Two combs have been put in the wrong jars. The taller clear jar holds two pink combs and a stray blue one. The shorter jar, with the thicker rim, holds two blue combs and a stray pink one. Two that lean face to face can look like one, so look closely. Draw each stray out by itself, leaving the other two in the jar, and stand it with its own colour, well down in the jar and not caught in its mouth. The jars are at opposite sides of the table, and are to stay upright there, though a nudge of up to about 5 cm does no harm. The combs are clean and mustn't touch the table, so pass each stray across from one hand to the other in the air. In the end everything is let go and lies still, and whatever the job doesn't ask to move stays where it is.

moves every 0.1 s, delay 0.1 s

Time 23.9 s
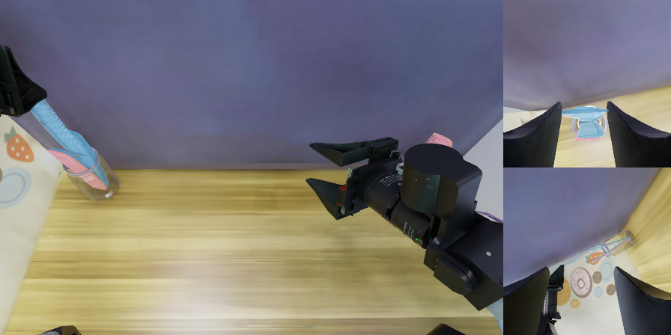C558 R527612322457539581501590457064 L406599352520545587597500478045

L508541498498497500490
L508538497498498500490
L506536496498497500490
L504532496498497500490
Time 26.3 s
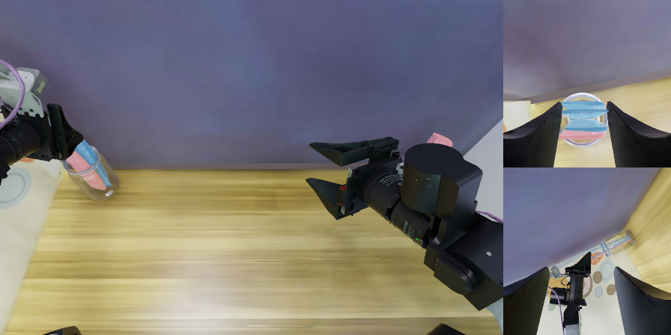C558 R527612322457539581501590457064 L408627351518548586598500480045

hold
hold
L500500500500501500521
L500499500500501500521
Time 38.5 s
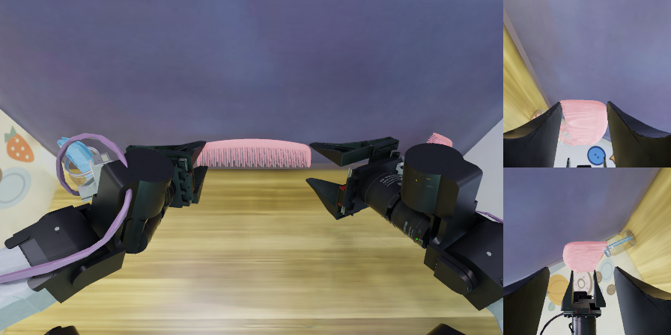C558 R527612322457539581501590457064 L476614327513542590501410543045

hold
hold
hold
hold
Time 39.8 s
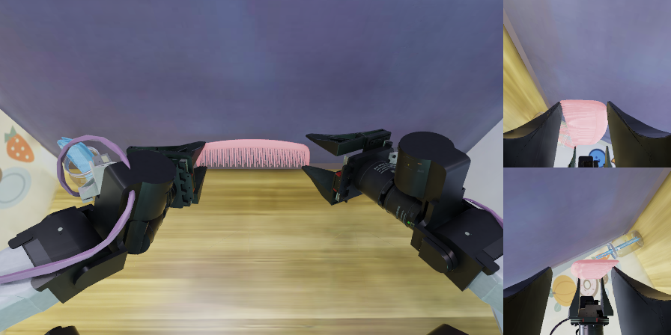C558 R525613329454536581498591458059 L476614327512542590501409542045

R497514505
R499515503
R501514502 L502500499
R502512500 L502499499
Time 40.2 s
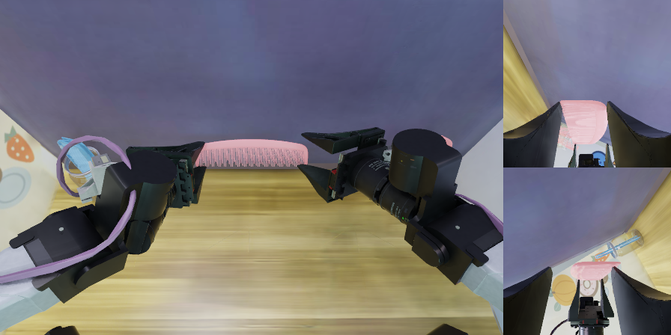C558 R524614330452536580498591458059 L476614327511542590502409542045

R502512500 L502499499
R502512500 L502499499
R502512500
R502511500
R501508501
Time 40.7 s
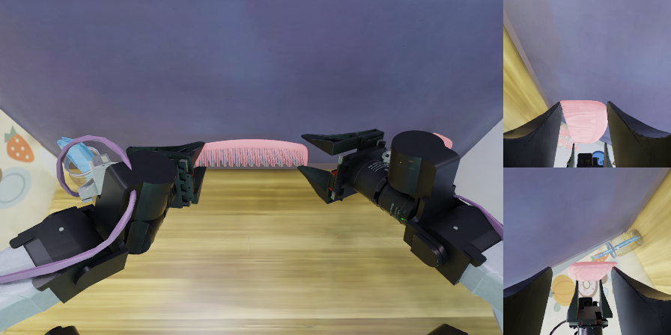C558 R524615330452537580498590457059 L476614327511542590502409542045

R501504501
R501502500
R500502500
hold
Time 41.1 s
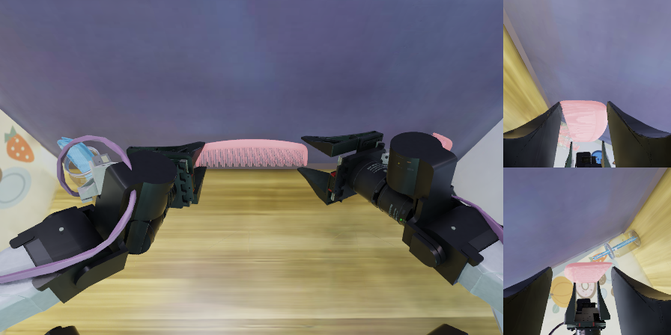C558 R524617330452538580498590456059 L476614327512542590502409542045

hold
R500497500 L498498500
R500497500 L498498501
R500497500 L498498501
R500497500 L498498501
R500497500 L498499500
R500497500 L498499500
R500497500 L498499500
R500497500 L498498501
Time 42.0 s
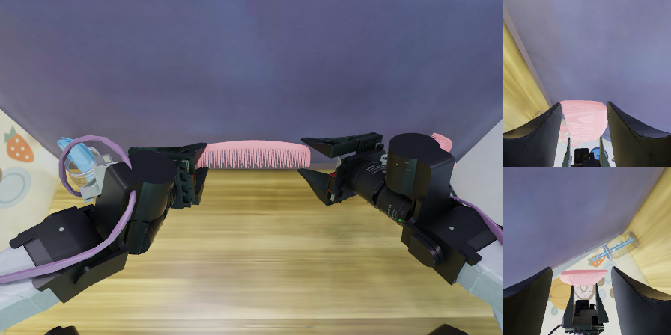C558 R524618330453539579498589455059 L477614327513542590502410543045

R500497500 L498499500
R500497500
R500497500
R500497500
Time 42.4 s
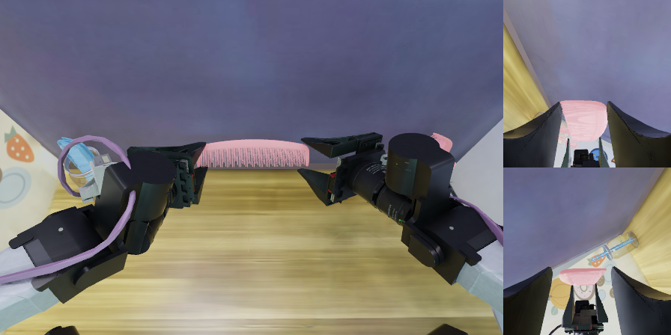C558 R524618330453539579498589455059 L476614327513542590501409542045

R500497500
R500497500
R500497500501499501478
R500497500501499501478
R499498499501499501487
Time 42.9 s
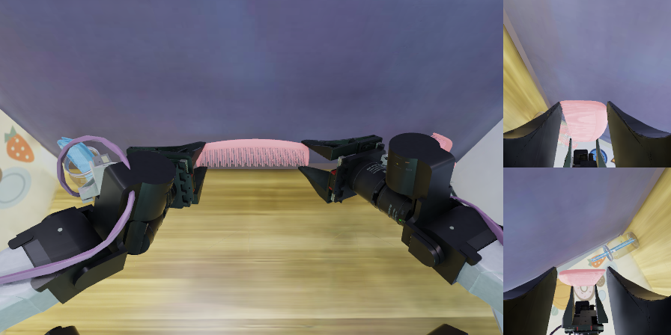C558 R525618331453539580498589455047 L476614327512542590501409542045

R499498499501499501492
R499498500501500500492
R500498500500500500492
L501501500499501500520
L501501500499501500520
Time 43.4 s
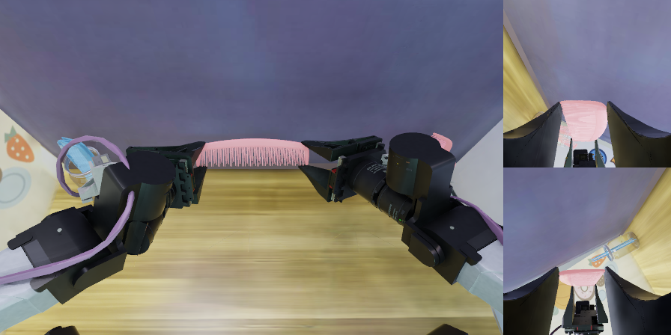C558 R525617331453538580498590456045 L476614327512542590501409542047

L501501500499501500514
hold
hold
hold
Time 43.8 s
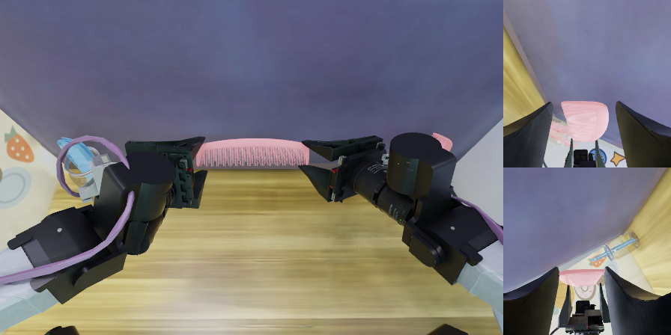C558 R525617331453538580498590456045 L476614327513542590501409542063

R505494500500500496490 L499497494
R511488500500500492490 L498494488
R519478500502500486490 L492484482
R524471500503500481490 L488477480503499498500
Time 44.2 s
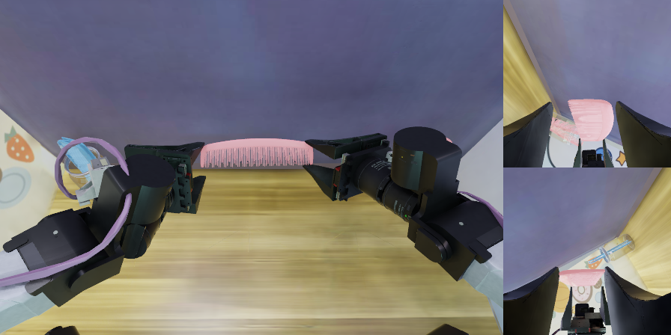C558 R527616330456543579502588453045 L475615324513545588504411545063

R528467500505499478490 L481470483504498497500
R530468501505499476490 L476467487504497497500
R532472502505499474490 L478468491504497497500
R532475504504499473490 L481470493504498497500
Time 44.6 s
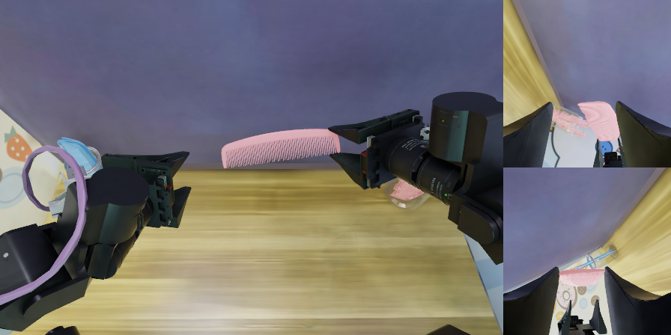C558 R536604329465550579521587455045 L470610317514545588505411545063

R532480505502500472490 L488479498503498498500
R533483506501500471490 L494485501503498498500
R534483506502500471490 L498490502
R535484506502501471490 L498491502
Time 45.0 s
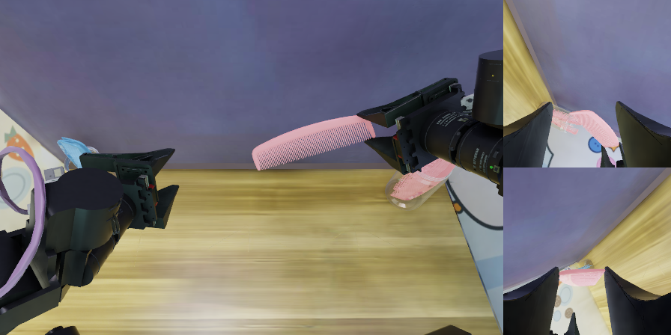C558 R546594328478556580543579457045 L466606315514543589502410543063

R535485505501501471490 L498492502
R536486505500501471490 L498492502
R537487506500501471490 L498492502
R537488506499501471490 L498493502
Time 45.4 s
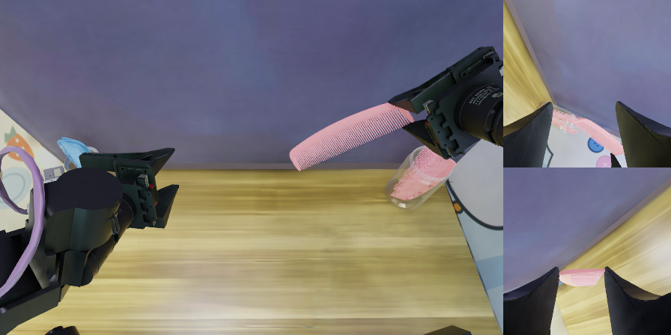C558 R557586328494557582562566459045 L466605315514543589502410543063

R538490505499502470490 L498495502
R538491504499502470490 L498497502
R539493503498502470490 L498498501
R539493503497502470490
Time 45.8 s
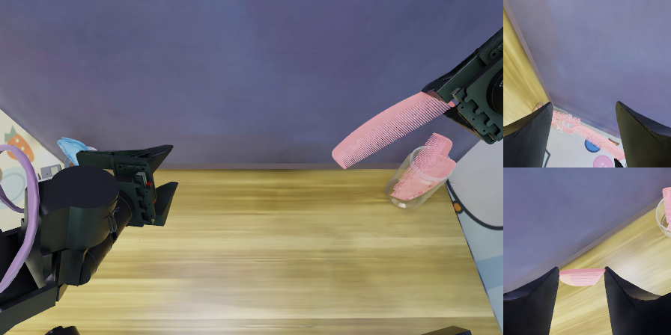C558 R567579329510554583578548460045 L466604316514542590501409542063

R538495503497502470490
R536497503497502472490
R528500503497502478490
R524500503497502481490
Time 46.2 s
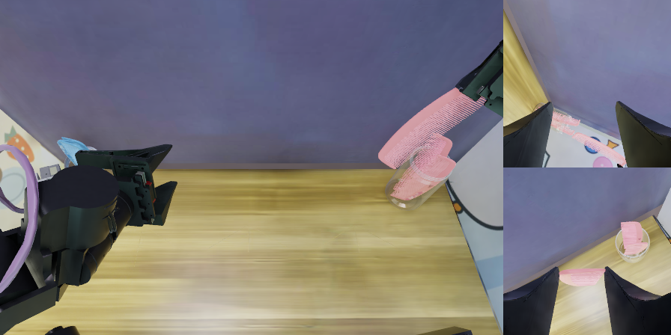C558 R577576329524550583587526459045 L466604316513542590501409542063

R521501502497502483490
R520501502498502485490
R518503501498502487490
R514506500497502490490
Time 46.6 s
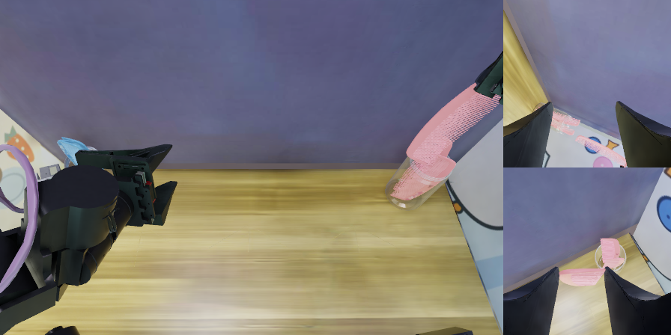C558 R583573330532544584590514459045 L466604316513542590501409542063

R512508500496502491490
R512508501497502491490
R513508501497502491490
R513508500497502491490
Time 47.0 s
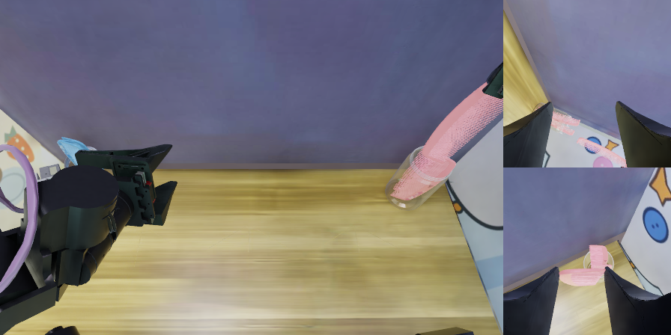C558 R586572329535541584591506459045 L466604316513542590501409542063

R509508501497502493490
R506510501496502495490
R504510502496502497490
R503510502497502498490
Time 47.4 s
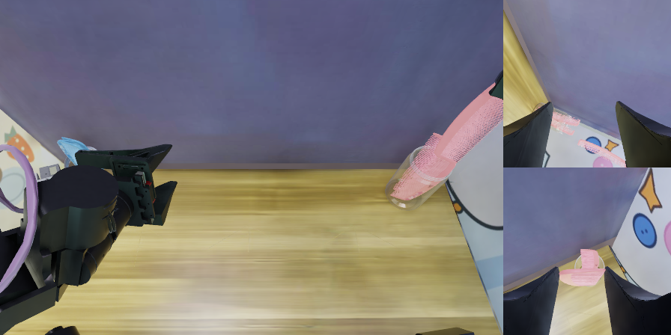C558 R588572329538539584591501458045 L466604316513542590501409542063

R502510502497502499490
R502511502497501499490
R502509502
R501506502
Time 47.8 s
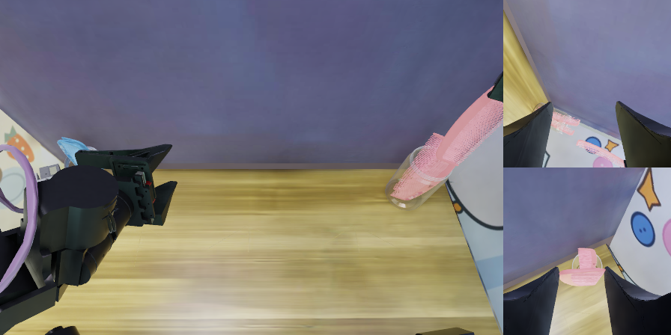C558 R588573329539541583591500458045 L466604316513542590501409542063

hold
hold
hold
R505500509
R510500518500501500490
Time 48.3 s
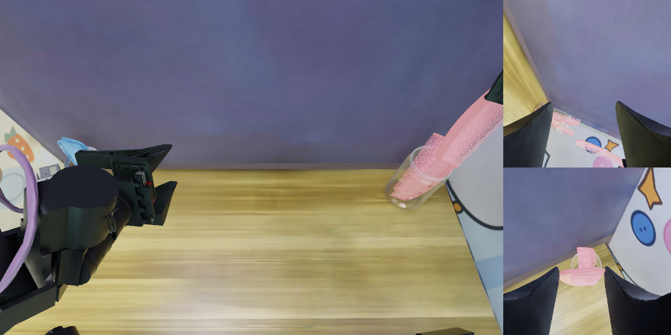C558 R589574330540541582590499457045 L466604316513542590501409542063

R514505530
R514509537499499501490
R507505527500497502490
R503515521500496502490
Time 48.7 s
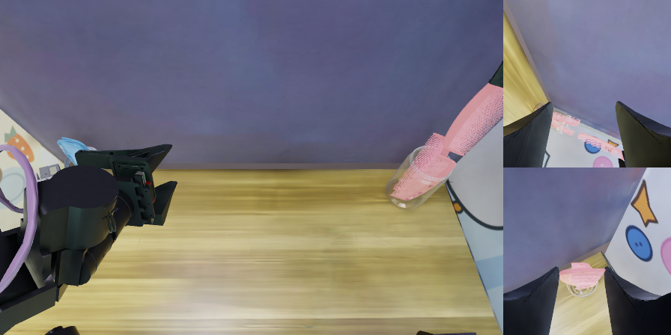C558 R595576338544541580588499453045 L466604316513542590501409542063

R502523519500496502490
R501525513498497501490
R499531507497497501490
R498532505499497501490
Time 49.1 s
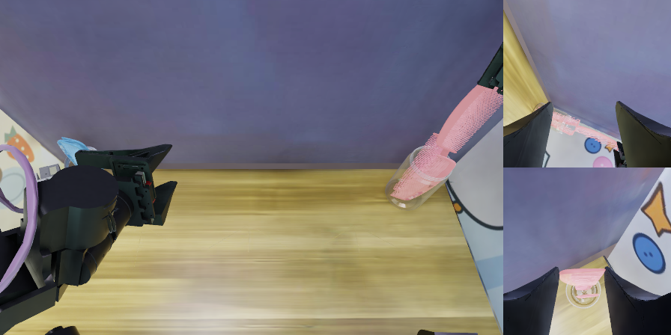C558 R598583344543541580588499453045 L466604316513542590501409542063

R498534501498497502490
R499535500498497502490
R500535500499497503490
R500533499498497503490
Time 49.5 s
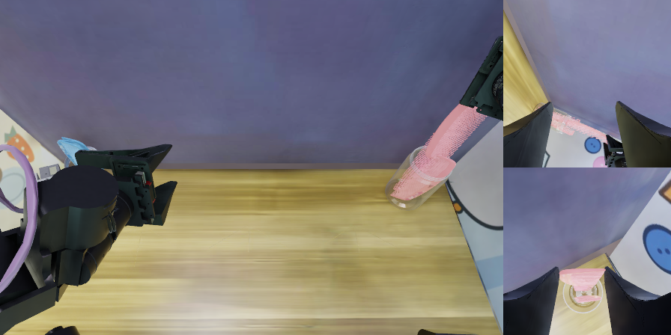C558 R599596346542543580588499453045 L466604316513542590501409542063

R498535499497497503490
R497536500498497502490
R497534500498497502490
R497533498498498502490
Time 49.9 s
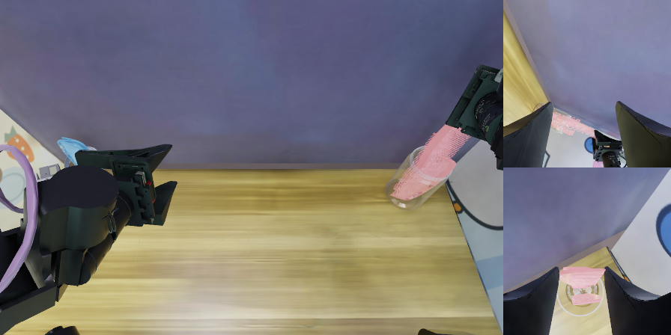C558 R600609346542546578589499454045 L466604316513542590501409542063

R496528498499498502490
R495524498500498502490
R495519498500498502490
R495512498
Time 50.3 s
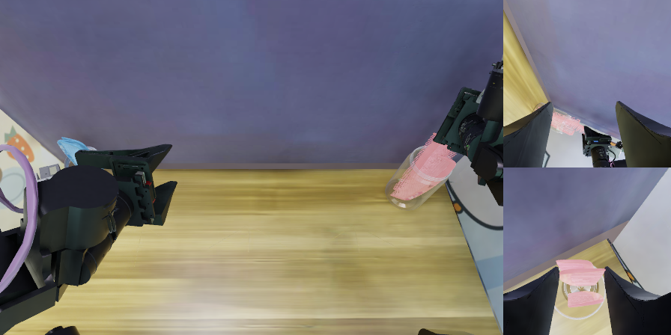C558 R600620346541548577589498454045 L466604316513542590501409542063

R495508499501498502490
R494506500502498502490
R494506500502498502490
R494507500501498502490
